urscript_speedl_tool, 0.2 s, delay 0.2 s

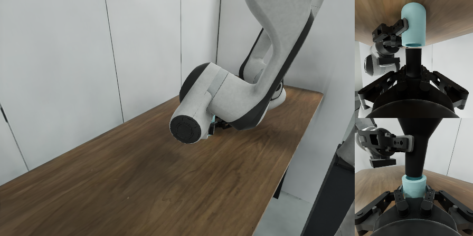R 104 404 705, -92 17 -36, -37 -1 93, 59. L 101 298 704, 27 16 95, -96 0 27, 41. Camera 447, 0 48 88, 100 1 0

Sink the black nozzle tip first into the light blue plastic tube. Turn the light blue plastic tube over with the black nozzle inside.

speedl(in_tool([0.000, 0.000, 0.000, 0.00, 0.00, 0.00]), a=5) # right
rq_move(198) # right
speedl(in_tool([0.016, -0.003, 0.006, 0.00, 0.00, 0.00]), a=5) # left
rq_move(253) # left
